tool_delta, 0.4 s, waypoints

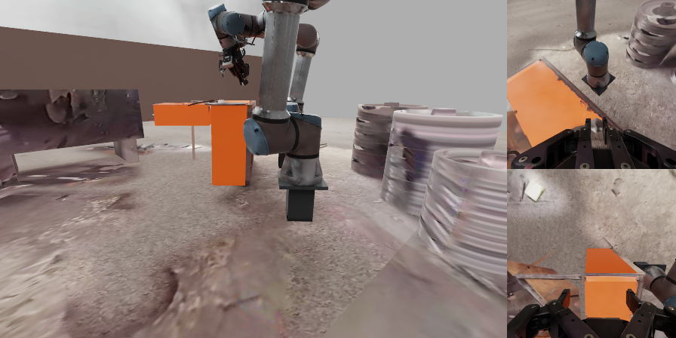R -144 -79 1683, -1 97 -26, 100 0 -5, 88. L -47 -37 1253, 31 86 41, 68 10 -73, 20. Camera 453, 0 30 95, 100 0 0

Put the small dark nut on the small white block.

R500500500500500500500 L391435451504495469480
